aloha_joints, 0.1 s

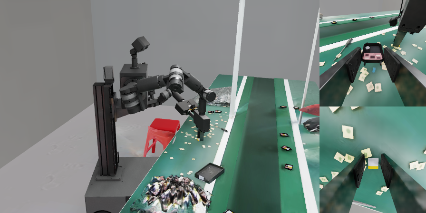R joints 18 74 119 68 -43 51 11, 497 -290 18, 0 1 -100, 25 -97 -1, 27. L joints -104 -110 160 -98 17 60 -24, 501 -117 82, 57 -71 -42, -78 -62 0, 37. Torso joints 445. Base. Head -21 47. Camera 223 -1919 824, 1 94 -34, 100 -1 0
[-1.812, -1.912, 2.800, -1.709, 0.304, 1.048, -0.416, 0.43, 0.316, 1.299, 2.078, 1.191, -0.743, 0.898, 0.187, 0.31, 0.445, 0.000, 0.000, 0.000, -0.360, 0.818]

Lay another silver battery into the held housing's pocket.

[-1.812, -1.912, 2.800, -1.709, 0.304, 1.048, -0.416, 0.31, 0.313, 1.300, 2.077, 1.191, -0.743, 0.894, 0.188, 0.30, 0.445, 0.000, 0.000, 0.000, -0.358, 0.817]
